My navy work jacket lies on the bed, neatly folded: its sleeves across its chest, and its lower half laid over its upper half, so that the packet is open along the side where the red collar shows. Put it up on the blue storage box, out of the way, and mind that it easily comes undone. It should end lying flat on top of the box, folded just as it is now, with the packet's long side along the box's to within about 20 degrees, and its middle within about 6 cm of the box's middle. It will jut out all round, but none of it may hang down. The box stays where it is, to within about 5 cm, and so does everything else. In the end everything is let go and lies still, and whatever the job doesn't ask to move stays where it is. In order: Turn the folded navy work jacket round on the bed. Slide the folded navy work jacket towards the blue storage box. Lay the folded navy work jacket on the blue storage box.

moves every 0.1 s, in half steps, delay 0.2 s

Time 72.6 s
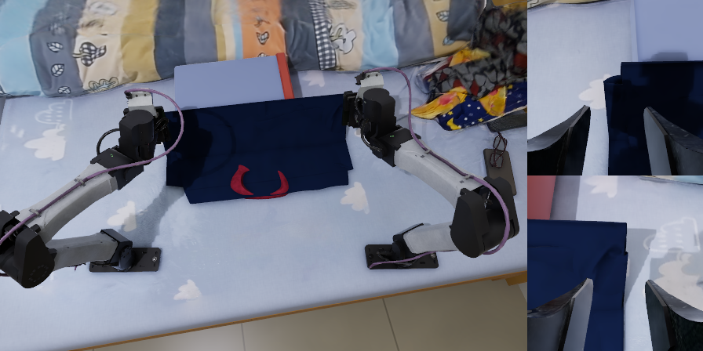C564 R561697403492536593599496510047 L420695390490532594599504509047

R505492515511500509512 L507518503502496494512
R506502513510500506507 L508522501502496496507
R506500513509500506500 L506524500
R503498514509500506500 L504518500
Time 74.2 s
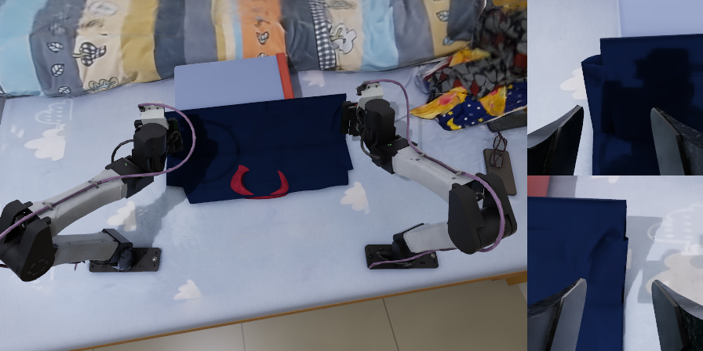C564 R562704403490535593599499512059 L424703389492532594600503508059

R500494504 L498498504
L499496502
L499494502
L501494503
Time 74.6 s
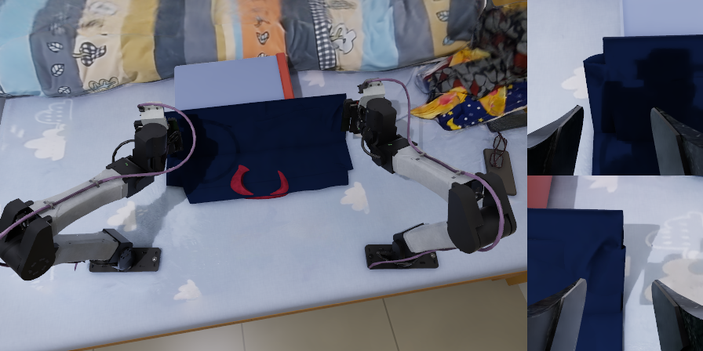C564 R562702404490533594599500511059 L424704389490532594600503509059

L501494503
R499524513510500502500 L496518516512498498500
R498546525523500503500 L492540531524498499500
R499558534525500502500 L486560540525498502500
R497542544527500502500 L483560543524498503500
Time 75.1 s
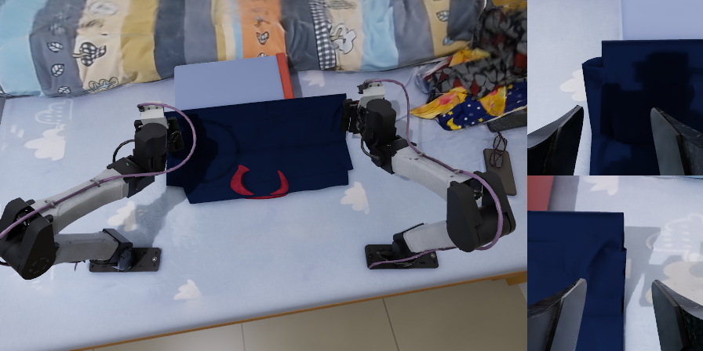C564 R562707405490531595599500511059 L425705391491528595600500510059

R493500553531500504500 L485526548524498499500
R493484555528500505500 L491508548521500496500
R494486547521498502500 L494504541516502498500
R493488543517498500500 L497510533509504499500
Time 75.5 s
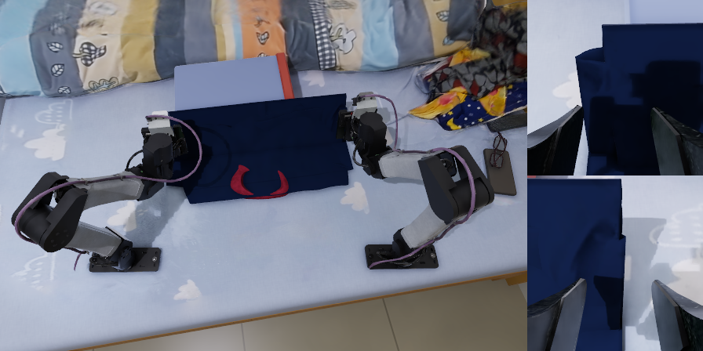C564 R563718410491527596600500510059 L423717396487524596599502512059

R494484541513498501500 L498510527506506500500
R492486540511500500500 L498510525504506500500
R494486532507500499500 L498508521501506503500
R494484526507500499500 L498508514499506502500
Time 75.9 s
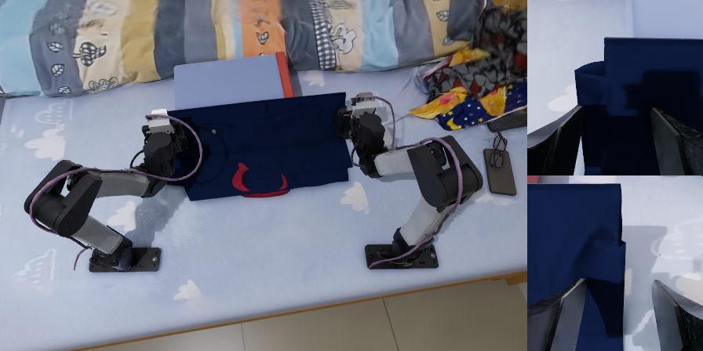C564 R562720414490521597599501510059 L422718401486518597599500514059

R495484522 L498508510498506504500
R495484522 L498508510498506504500
R495484522505500498460 L498508510498506504460
R495484522503500497460 L499508508497506503460
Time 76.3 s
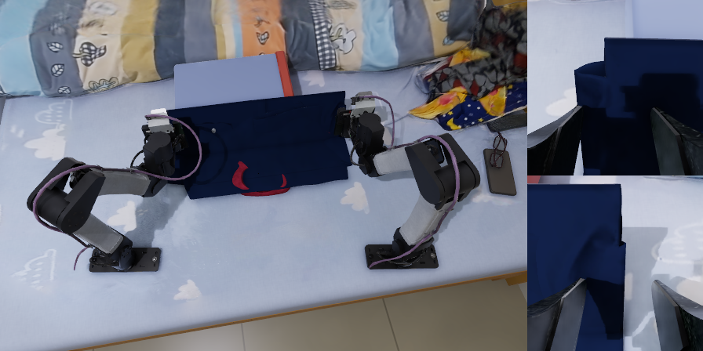C564 R562720414490521597599501510059 L422718401486517598599499514059

R503488520503504497460 L493510508496502505460
R508494516502506496480 L494512504495502507479
R507496514500504496490 L501512503496504505488
R504496512500502496492 L504510502496506505492
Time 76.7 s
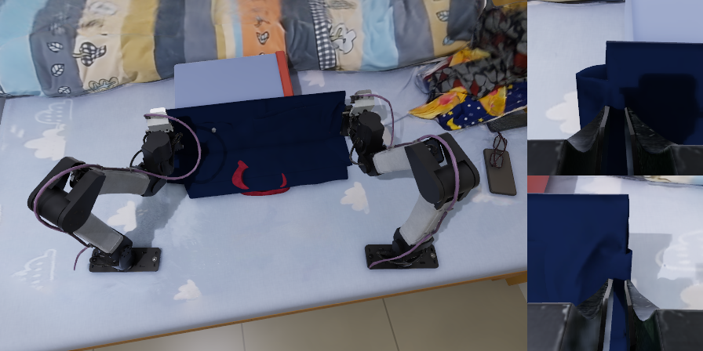C564 R561719416488519597599502512010 L421717402487516598599499514011

R502496512500502496492 L504510500494506504492
R503496510502502496492 L504510500495506502492
R503486508 L505500498495506502492
R503476508 L506492496495504502492
R504464506 L504480495495504502492
R503452503 L505468493495504502492
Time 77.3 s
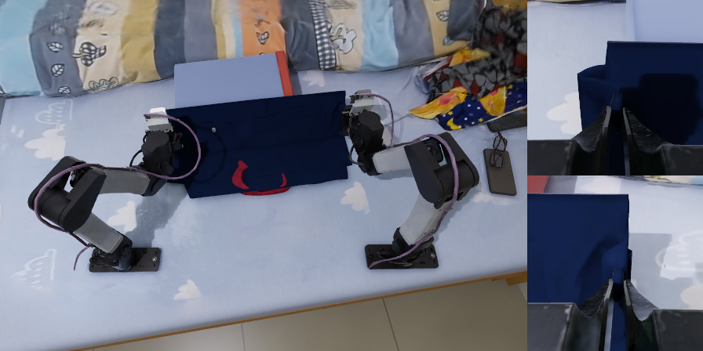C564 R561719416488519597599502512009 L421717403487516598599499514010

R504440500 L506458491
R504430500 L504448491
R504436502505502498492 L503452493
R503442503509502499492 L504458495
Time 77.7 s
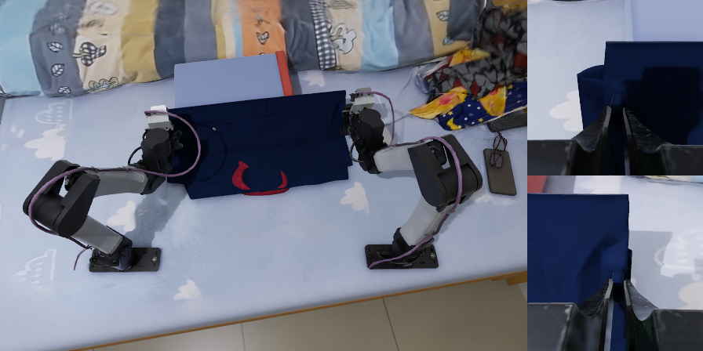C564 R561718415488522597599501512009 L422716402488520597599502512010

R503446503511502500492 L503462497507500499492
R502446505511502500492 L503462499508500497492
R502446505511502500492 L503462499510500497492
R503446503511502500492 L503462499510500497492
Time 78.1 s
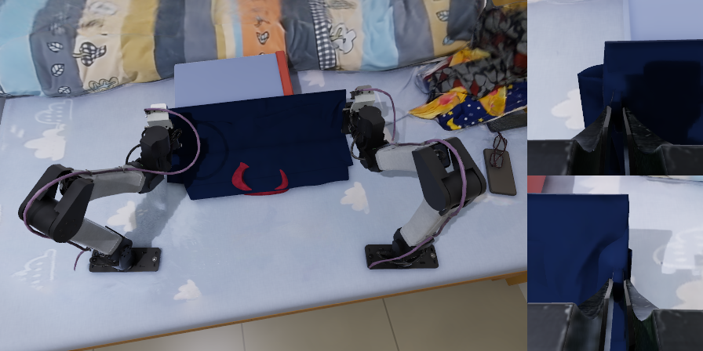C564 R561717415488524596599500512009 L422715401489522597599503511009

R502450505513502501492 L503464499510500497492
R501460507511502500492 L502470501508498497492
R501474507508502501492 L502480501505498498492
R502484505506502502492 L499490502
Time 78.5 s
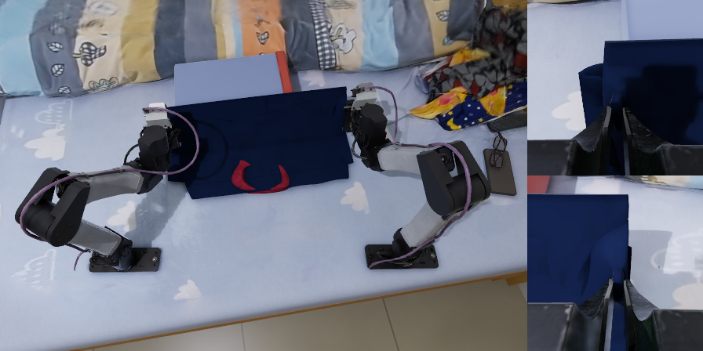C564 R561713415488522597599500512009 L422712401490521597599501510009

R501490503 L497494501
R501492503 L497496501
R501492503 L497496501
R501492503 L497496501
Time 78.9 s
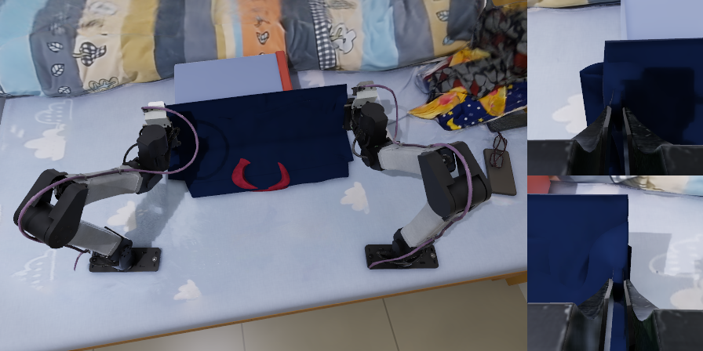C564 R561711415489521597599499512009 L422711401490520598599501510009

R499492502 L497496501
R499492502 L499496502
R499492502
R499494502
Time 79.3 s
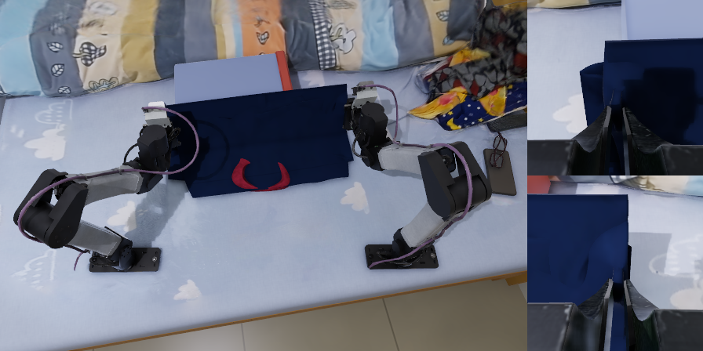C564 R561711415489521597599499512009 L422711401489519598599502511009

R499494502
R500496500
hold
hold
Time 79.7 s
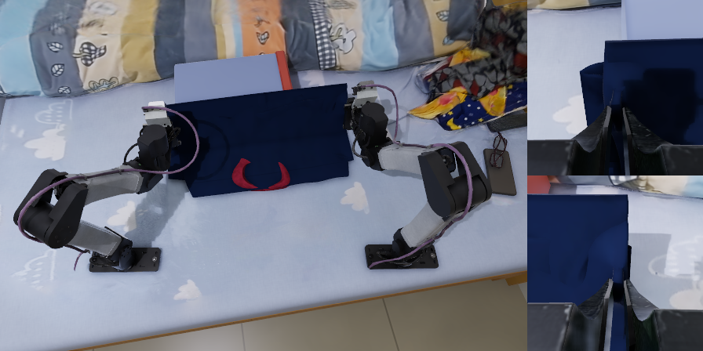C564 R561711416489520597599499512009 L422711401489519598599501511009

hold
hold
hold
hold
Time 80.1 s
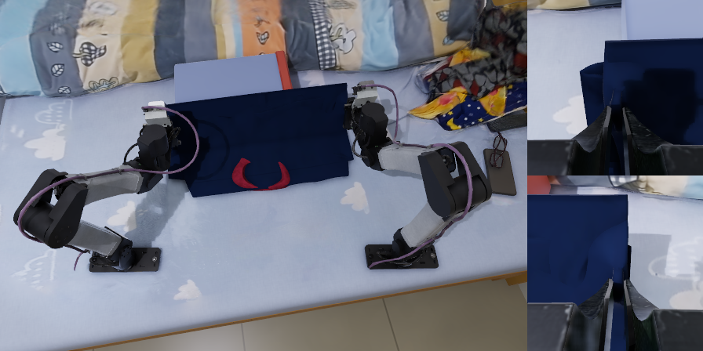C564 R561710416489520597599499511009 L422710401489519598599501511009

R503490499 L503490499
R504478500 L503480499502500501492
R504468500502502501492 L504466500
R506464500 L504460502502502501492
R506464500 L502458501
R506464500494502498492 L503458499
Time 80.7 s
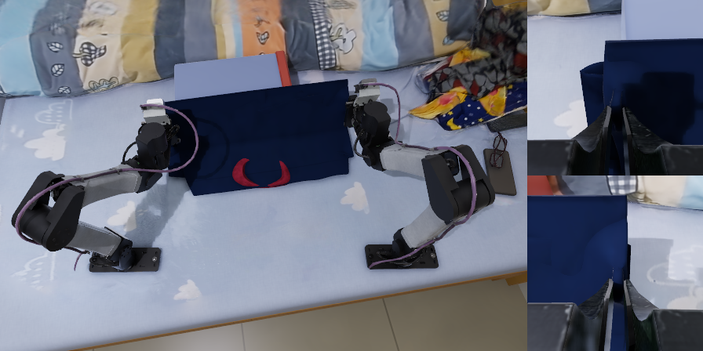C564 R562705416489516598599500511009 L422707402489517598599501511009

R506462500494502500492 L503456499499502502492
R504460500494502500492 L502454501
R504456502492502499492 L499450502498502504492
R502450501492502499492 L501446503
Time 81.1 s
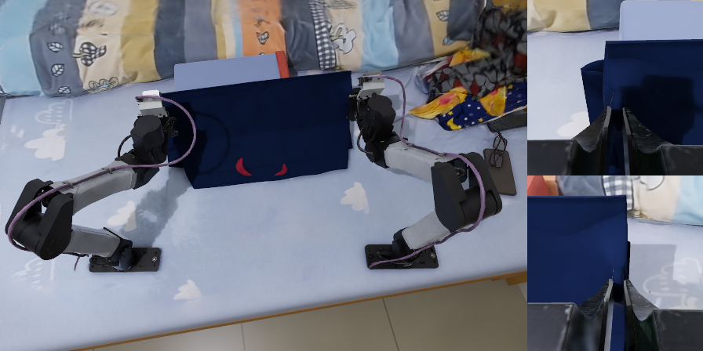C564 R562697416490512599599500510009 L423698403489514598599500511009

R496448500494502500492 L496444505498504504492
R492448499494502500492 L493444506498506504492
R485450500494502500492 L485446509498506504492
R482450501494502500492 L480448513498506504492
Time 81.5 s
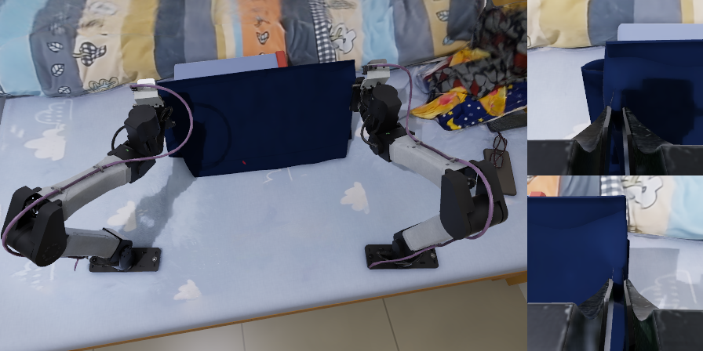C564 R562686417491510599600499509009 L423687404489512599599499511009

R480450503494502500492 L477448521496508505492
R480450503492504499492 L478446523496510505492
R479454509490504498492 L478446532497510503492
R480458518489504500492 L480450539497510503492
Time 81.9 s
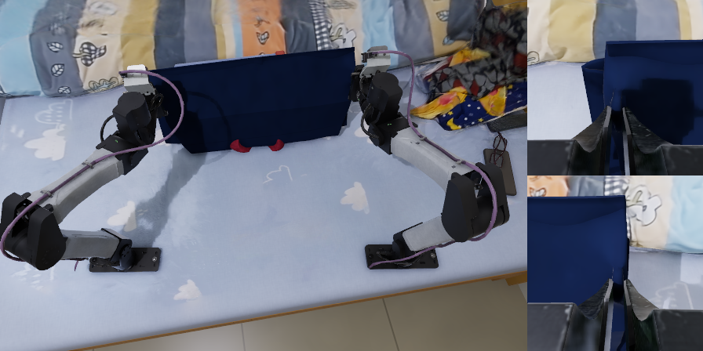C564 R559676418492508599600499508009 L420677406490511599599499511009

R481470531489506500492 L482460551496510505492
R479488546486506498492 L485472563494510504492
R481512557484506498492 L486494572491510505492
R482524562484506498492 L487506575490510504492
